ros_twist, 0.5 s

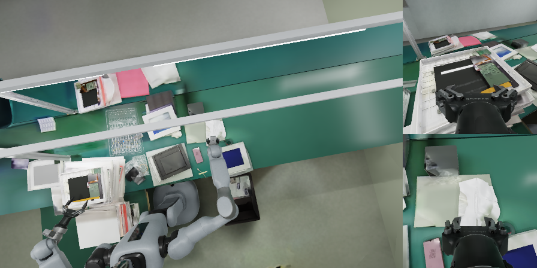R 568 -549 162, 36 -10 -93, -13 -99 6, 63. L 302 466 353, 74 -30 -60, -38 -92 0, 102. Camera 506 -450 1454, 9 -1 -100, -18 -98 -1

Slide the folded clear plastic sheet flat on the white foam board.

right_twist: {linear: {x: -0.073, y: 0.009, z: 0.109}, angular: {x: -0.01, y: -0.01, z: -0.01}}
right_gripper: {position: 0.101}
left_twist: {linear: {x: 0.000, y: 0.000, z: 0.000}, angular: {x: 0.00, y: 0.00, z: 0.00}}
left_gripper: {position: 0.102}
